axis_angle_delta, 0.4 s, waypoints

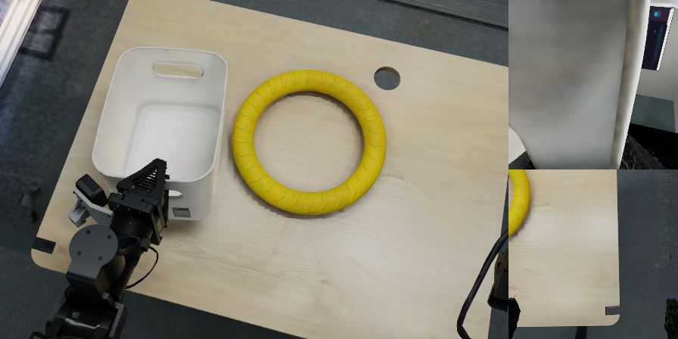R 281 -282 319, 49 -2 -87, -3 -100 0, 94. L 324 220 186, 97 -8 -25, 25 4 97, 42. Camera 119 22 963, 30 8 -95, 25 -97 0

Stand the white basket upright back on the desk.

right position: 0.0 0.0 0.0
left position: -1.7 -0.1 -4.2; rotation: -0.30 0.88 0.38 4.9; gripper: 5.8
